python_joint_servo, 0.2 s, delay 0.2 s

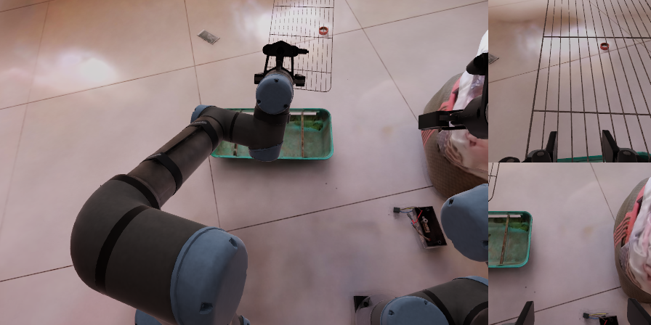R joints -72 -53 -112 -78 83 17, 369 -338 429, 47 1 -88, -2 -100 -2, 88. L joints -107 -104 -108 -9 100 -6, 647 -9 299, 77 -6 -63, -10 -99 -3, 46. Camera 10 3 962, 46 11 -88, 4 -99 -11
right.servo_j([-1.257, -0.920, -1.962, -1.355, 1.440, 0.294])
right.gripper.move(0.088)
left.servo_j([-1.868, -1.809, -1.877, -0.156, 1.742, -0.103])
left.gripper.move(0.046)

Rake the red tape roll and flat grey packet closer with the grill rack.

left.servo_j([-1.823, -2.165, -1.415, -0.308, 1.624, 0.001])
left.gripper.move(0.005)
